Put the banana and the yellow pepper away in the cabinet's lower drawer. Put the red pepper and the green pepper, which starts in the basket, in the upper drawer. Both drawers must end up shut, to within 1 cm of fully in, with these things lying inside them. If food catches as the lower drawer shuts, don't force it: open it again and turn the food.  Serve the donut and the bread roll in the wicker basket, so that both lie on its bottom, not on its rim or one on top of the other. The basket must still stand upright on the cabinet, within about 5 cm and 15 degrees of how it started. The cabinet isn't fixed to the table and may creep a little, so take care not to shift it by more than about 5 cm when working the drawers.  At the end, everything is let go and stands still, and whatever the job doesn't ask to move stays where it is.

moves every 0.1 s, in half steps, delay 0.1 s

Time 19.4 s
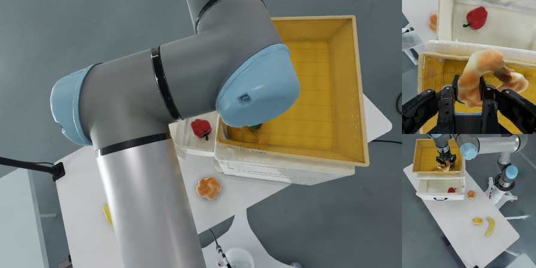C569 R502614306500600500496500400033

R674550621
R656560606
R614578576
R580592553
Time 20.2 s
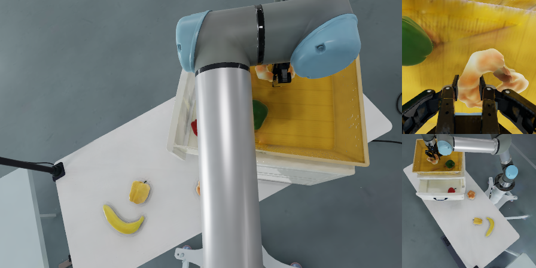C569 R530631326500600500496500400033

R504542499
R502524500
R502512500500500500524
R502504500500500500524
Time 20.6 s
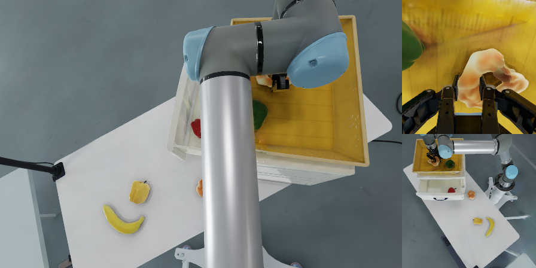C569 R530637327500600499496499400033

R502502500500500500524
R502500500500500500524
R502500500500500500516
hold
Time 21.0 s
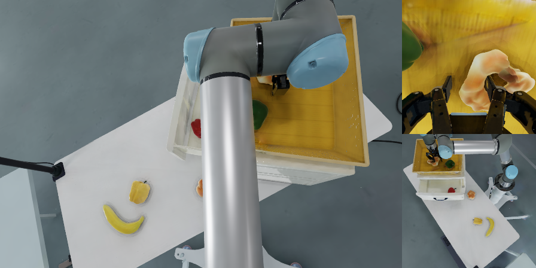C569 R530637327500600499496499400056

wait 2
R502486500
R502474500
R496444490
R489420484500498500500
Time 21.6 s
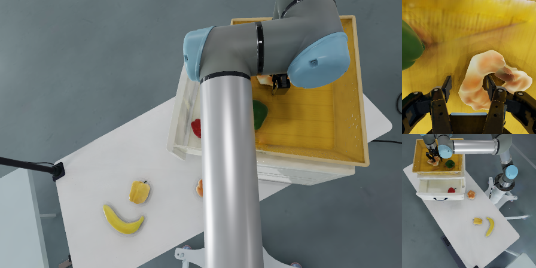C569 R530636326500600500496500400057

R473412460500478500511
R457412438500456500511
R438422411502436500522
R425432391502422502522
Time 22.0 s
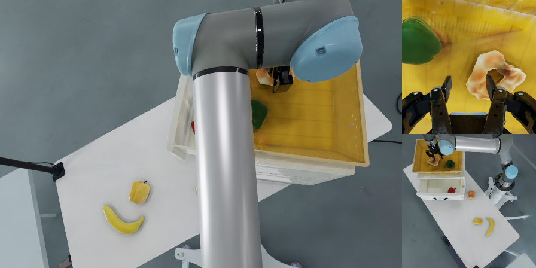C569 R528627322500600499504499400062

R425448389500422500520
R427460393500428500520
R443470414500442500509
R456478434500456500509
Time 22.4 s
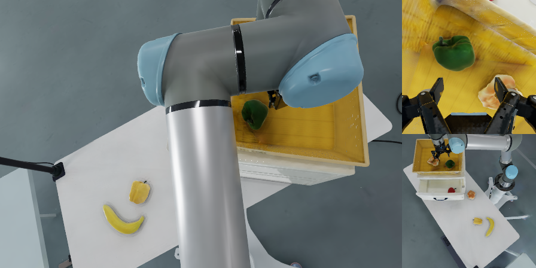C569 R519620310500600500534500406083

R472486456500472500500
R482492475500484500500
R489496486500492500500
R493498493
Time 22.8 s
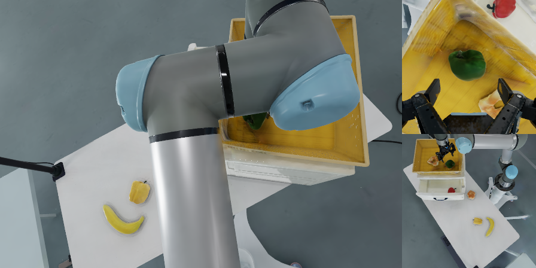C569 R516618304500600500547500412088

R495498497
R498498498
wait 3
R498512498
R498528498
R498556500
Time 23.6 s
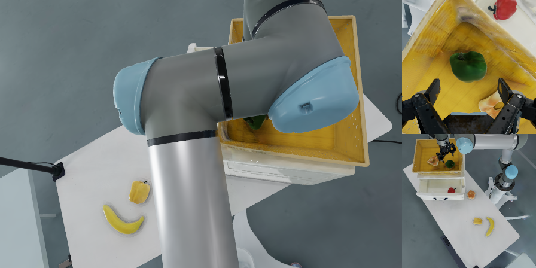C569 R515618303500600500548500412088

R498578500
R498582500
R498580500
R500570500
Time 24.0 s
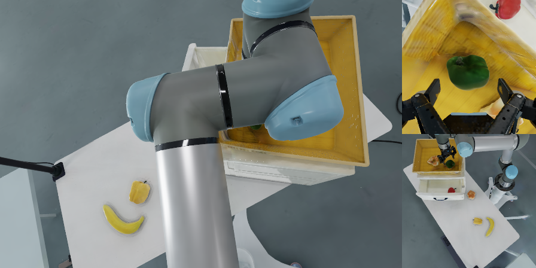C569 R515626303500600500548500412088

R500558500
R500540500
R500526500
R500514500500500500460
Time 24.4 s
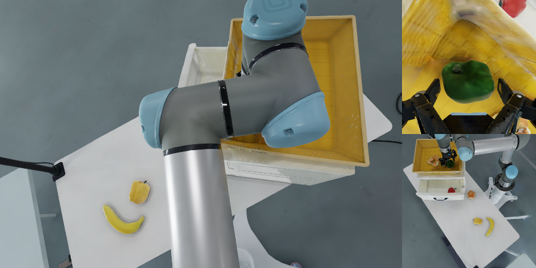C569 R515633303500600500548500412088

R500508500500500500460
R500504500500500500460
hold
R500502500500500500460
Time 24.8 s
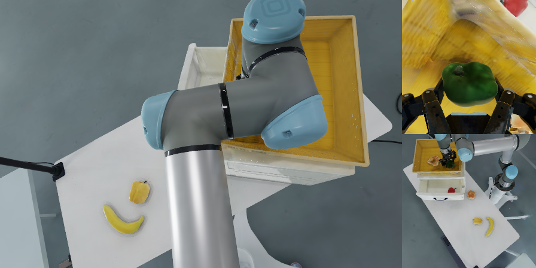C569 R515634303500600500548500412068

R500504500500500500460
R500504500500500500460
R500504500500500500460
R500504500500500500460
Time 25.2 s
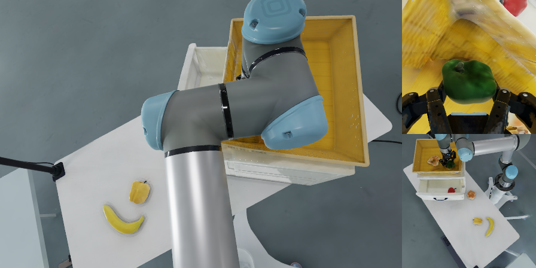C569 R515634303500600500548500412064

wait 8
R500490500
R498476500
R488442504
R479410510
R447392523498504500490
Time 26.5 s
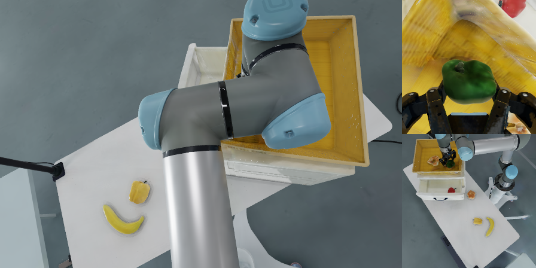C569 R515631303500600500548500412064

R419380536498508500490
R386390556498514500490
R360402570500516500490
R356440585500522500490
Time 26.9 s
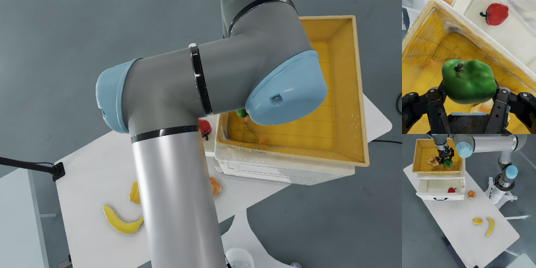C569 R506617307500600500546500411064

R358476595500526500490
R374532604500536500490
R389578614500544500490
R414626614500548500490
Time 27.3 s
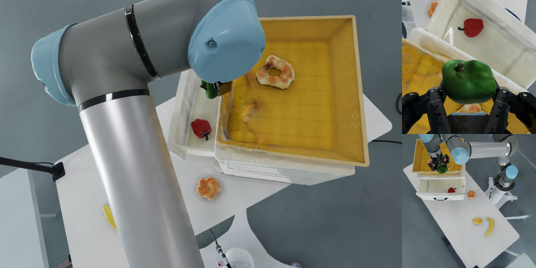C569 R490613318500600500536500407064

R432658615500550500490
R451676597500542500490
R467688579500536500490
R479688556500524500490
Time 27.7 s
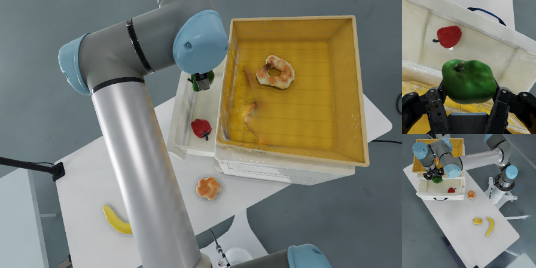C569 R481629331500600500518500402064

R486686539500516500490
R491682522500508500490
R496680513
R499664504
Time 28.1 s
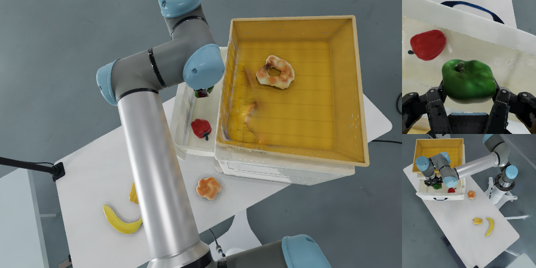C569 R479651337500600500510500400064

R498648502
R500622500
R500602500
R500582500
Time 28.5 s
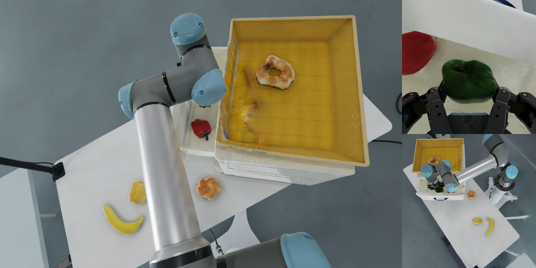C569 R479668337500600500509500400064

R500566500
R500546500
R500532500
R500520500498500500517
